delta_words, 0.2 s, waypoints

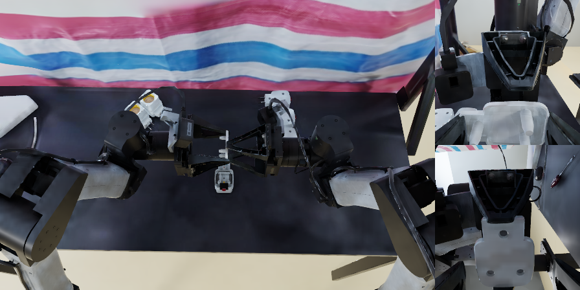R 16 713 293, -100 1 2, 1 100 -3, 65. L -7 709 302, 100 -1 -2, -3 -3 -100, 59. Camera 877, -2 92 40, 100 2 0

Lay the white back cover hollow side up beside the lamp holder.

R right 33 up 5 away 1 cw 6 open 10 L left 11 down 3 away 1 tipaway 0 close 5
